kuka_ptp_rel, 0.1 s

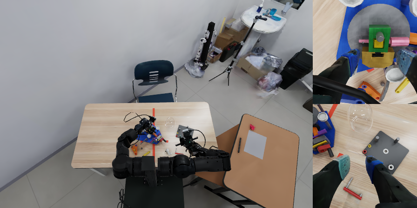R joints -22 98 -29 123 81 -18 10, 262 -215 208, 73 25 -64, 32 -95 0, 20. L joints -56 -7 71 47 -55 2 66, 363 36 81, 12 -9 -99, -59 -81 0, 49. Camera -172 -30 1359, 53 0 -85, -1 -100 -1

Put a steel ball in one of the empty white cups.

R: GRIP(21.0)
L: PTP_REL {A1 -0.32, A2 -0.24, A3 -0.17, A4 0.52, A5 -0.14, A6 0.07, A7 0.42}
L: GRIP(57.3)
